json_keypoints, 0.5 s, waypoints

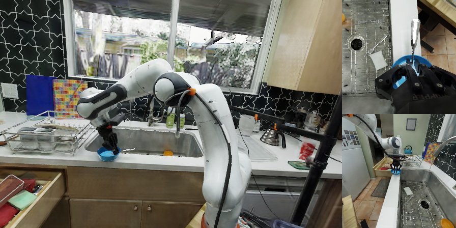R 573 32 37, -34 -26 -90, -61 79 0, 18. Camera -113 492 505, 58 -77 -28, -77 -63 10
{"arm": {"points": [613.7, 63.2, 145.7, 585.0, 16.5, 37.2, 561.6, 46.7, 37.1]}}

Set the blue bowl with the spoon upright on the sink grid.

{"arm": {"points": [612.2, 88.6, 185.3, 594.2, 41.7, 74.7, 571.7, 71.8, 72.0]}}
